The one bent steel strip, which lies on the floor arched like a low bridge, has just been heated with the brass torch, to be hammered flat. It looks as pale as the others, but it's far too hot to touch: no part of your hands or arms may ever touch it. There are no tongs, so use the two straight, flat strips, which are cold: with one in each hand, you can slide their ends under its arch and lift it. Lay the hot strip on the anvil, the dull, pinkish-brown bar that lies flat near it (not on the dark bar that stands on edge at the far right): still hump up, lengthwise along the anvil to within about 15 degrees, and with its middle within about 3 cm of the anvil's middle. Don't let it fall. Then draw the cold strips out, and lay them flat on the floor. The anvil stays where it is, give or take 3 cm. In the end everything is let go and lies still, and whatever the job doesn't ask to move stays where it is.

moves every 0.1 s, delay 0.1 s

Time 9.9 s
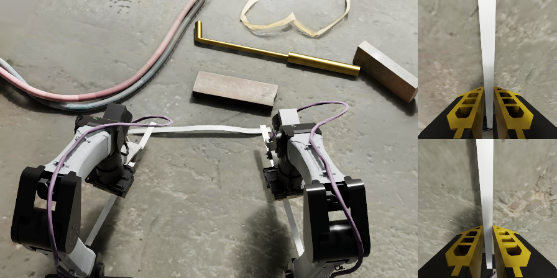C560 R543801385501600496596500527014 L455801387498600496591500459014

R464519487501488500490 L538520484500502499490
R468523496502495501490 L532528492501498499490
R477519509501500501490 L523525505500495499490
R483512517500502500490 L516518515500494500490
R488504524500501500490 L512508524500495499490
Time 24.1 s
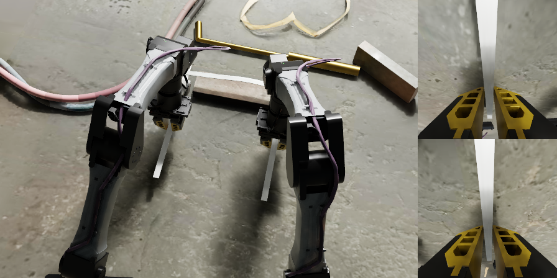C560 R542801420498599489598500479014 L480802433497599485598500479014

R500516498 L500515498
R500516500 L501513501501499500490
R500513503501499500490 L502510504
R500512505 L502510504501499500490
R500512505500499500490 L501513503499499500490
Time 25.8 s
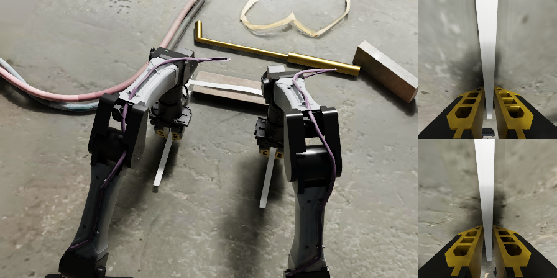C560 R542810420497599486598500479014 L479811433496598482598500479014

hold
hold
hold
hold
hold
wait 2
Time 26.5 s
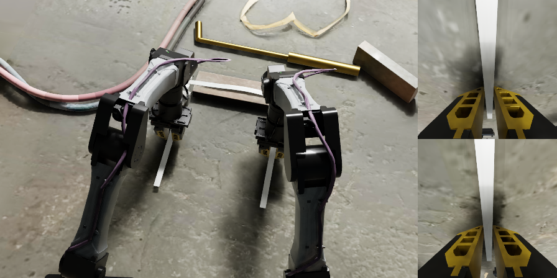C560 R542811419497599485598500479014 L479812432496598482598500479014

hold
R499499493502500500490 L499498494
R498499487504500499490 L498498487503500500490
R496499476504500499490 L495498476503500500490
R493494473506500500490 L494490469504500499490
R500500500500500500490 L500500500500500500490
R500500500 L500500500500500500490
R500503505 L507503521
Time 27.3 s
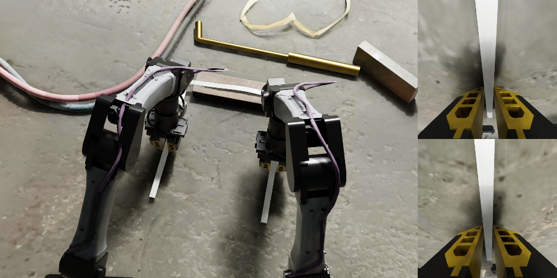C560 R542810412497599484598499480014 L478812428496598481598501480014

R501504494 L502505503
R501503494 L499500496
R501502495 L499500496
R501502495 L498500497
R501502495 L498500497
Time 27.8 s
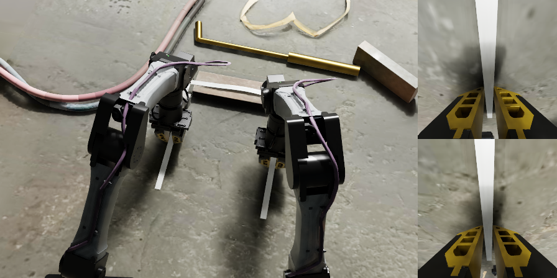C560 R542811412497599484598499480014 L480814432497599483598500480014

R500501497 L498500497
R500500499 L499500497
L499500498
L499500498
L499500498
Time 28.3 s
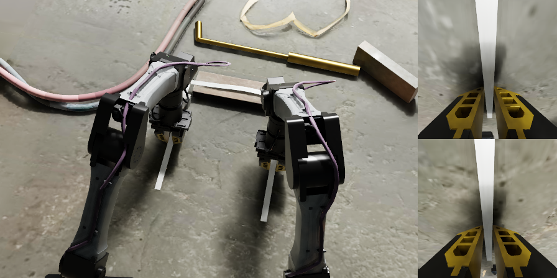C560 R542812411498598483598499480014 L480814432496598483598500480014

R500497501 L499495497498500501490
R499495501 L499490497497500501490
R498494498 L498485493496500501490
R497492495502500500490 L498482492496500501490
R495493488 L498485485
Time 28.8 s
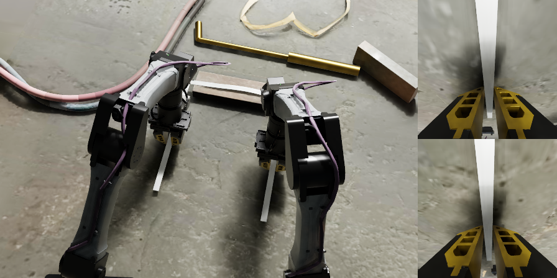C560 R542811411497599483598499480014 L479812429495598479598501480014

R493494484 L496487477
R490497482502501501490 L494488467
R487498481 L495488464
R487499481 L497489468503500498490
R488499482 L499491473505500498490
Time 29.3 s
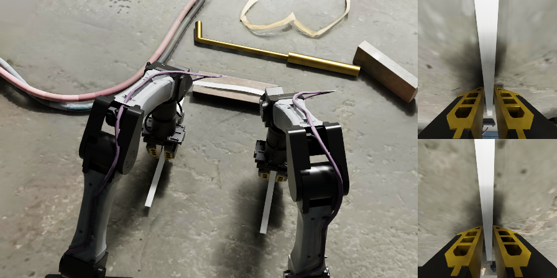C560 R541810401498598483598499480014 L474811415492596473598502479014

R490502487 L502495484506499497490
R491505492501501501490 L504498494507499497490
R493508499 L506502505507499497490
R494510503 L506504508506499497490
R494508503 L506501508505499497490
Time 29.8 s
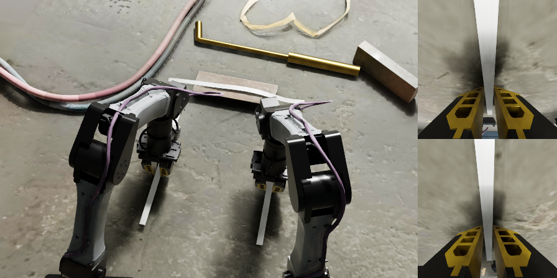C560 R539811397498599484598499480014 L473812408493596474598502479014

R495507502 L506500508504499498490
R495506501 L506498508504499498490
R495506500 L506497508504499498490
R495505499 L506497508504499498490
R495505499 L506497508504499498490
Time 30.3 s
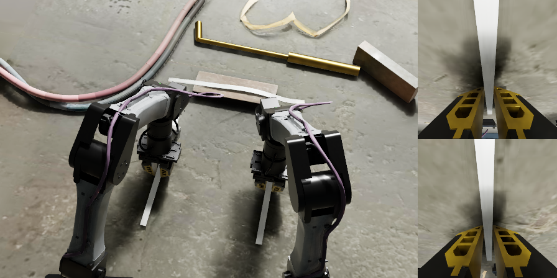C560 R539812398497599485598500479014 L473813408493597475598502479014

R496505499 L505497507503499498490
R498504499 L504497506503500498490
R499503499 L502496505
L502496504
L501496503
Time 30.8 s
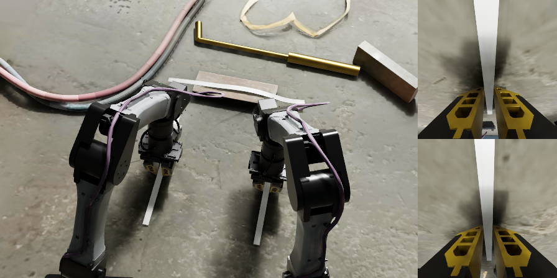C560 R538813398497599485598500479014 L474813409494597477598501479014

L501496503
L501496503
L501496503
L500497502
hold
hold
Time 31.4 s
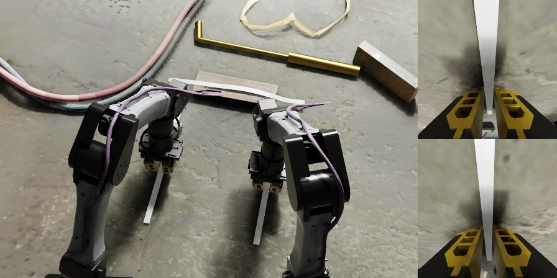C560 R538813398497599485598500479014 L475812410495598478598500479014

hold
hold
R500499500499500501522 L500500499499500501522
R500498500499500501522 L500499499499500501522
R500496500500500500519 L499498499499500501519
R501493502 L498499497
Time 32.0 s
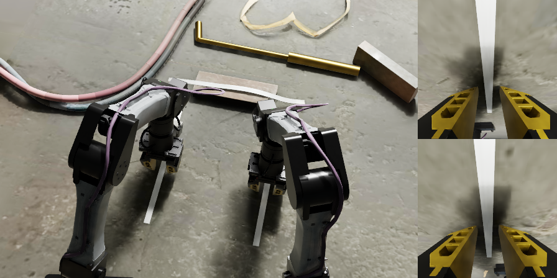C560 R538814397497598483598500479034 L475812410496598479598500479035

R501483503 L498490496
R501473503 L498480497
R503456507508501499512 L497464500505499500511
R505442509515502498512 L495452501510498499511
R509433512521503497534 L492447504515496498534
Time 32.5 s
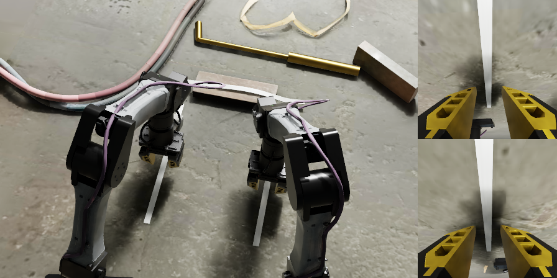C560 R538807397496599484598500479046 L476802412498599485598499479046

R512431513523504495528 L490449507518495499528
R516437515524505494535 L489457511518495500534
R518442515523505493520 L487463514518494500520
R520444516524506492512 L486467518519494500512
R521444518525506492500 L485467521521493500500
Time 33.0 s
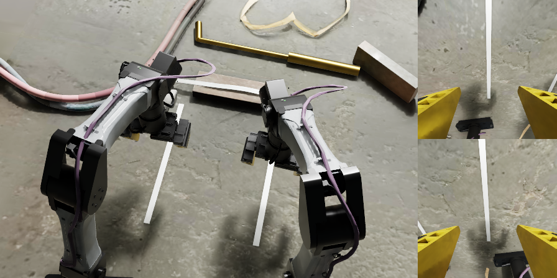C560 R541786401501600509597502476093 L474781415504599510598498482093

R522443520526507492500 L486466524523493500500
R522442520527507492500 L487467525523493500500
R520446519525507492500 L488472523521493500500
R519450516524506493500 L489478522518493500500
R514462514519505495500 L492490518512494501500
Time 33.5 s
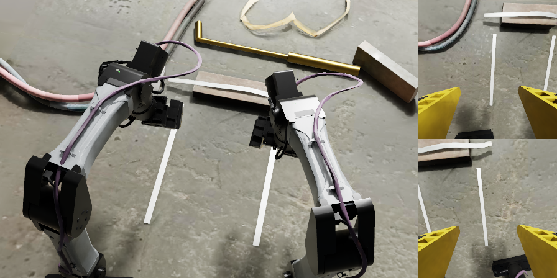C560 R546771405509595531596500472093 L471765420506593536599499487094

R511472511515505496500 L494498515507496501500
R508477512512504498500 L495505512504497502500
R507479512511504498500 L496506510503497501500
R506479511511503499500 L496506510502497501500
R506479511511503499500 L496506509502497501500
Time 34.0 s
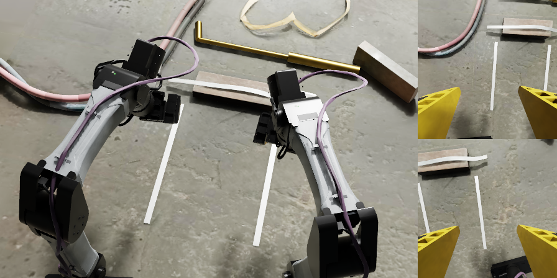C560 R548769405513593534595498470093 L470763422505591541599500488094

R505482509510503500500 L497506508502497501500
R503486507508502500500 L498506506
R502492504505501500500 L499505504
R501498502 L500503502
L500503501
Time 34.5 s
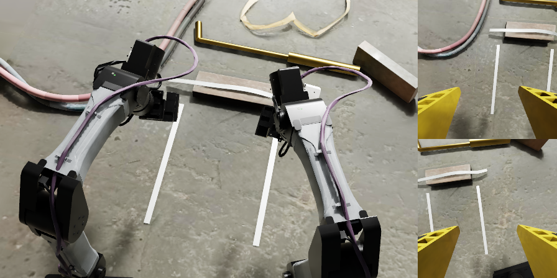C560 R549764408514589543595500469093 L469764424504590544600500491094

L500503500
L500503500
L500503499
hold
hold
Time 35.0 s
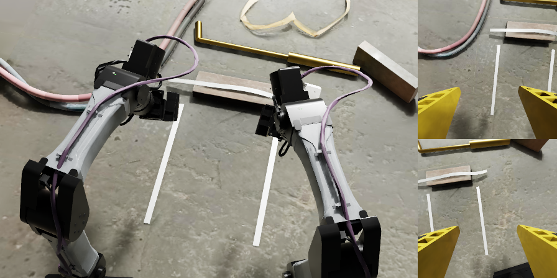C560 R549764408514589543595500468093 L469765424503590543600501491094

hold
hold
hold
hold
hold
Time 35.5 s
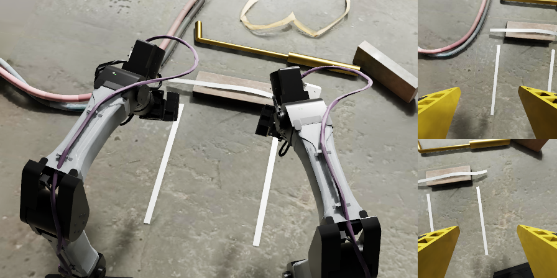C560 R549764408514589543595500468093 L469765424503590543600501491094

hold
hold
hold
hold
hold
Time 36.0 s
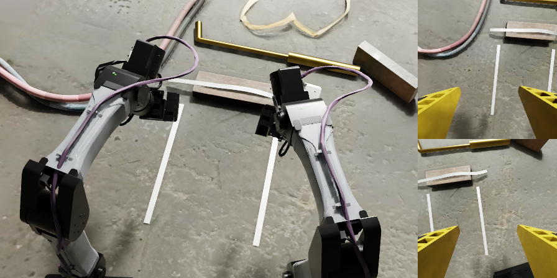C560 R549764408514589543595500468093 L469765424503590543600501491094

hold
hold
hold
hold
hold
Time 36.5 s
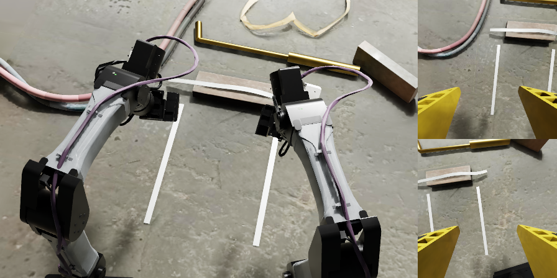C560 R549764408514589543595500468093 L469765424503590543600501491094

done
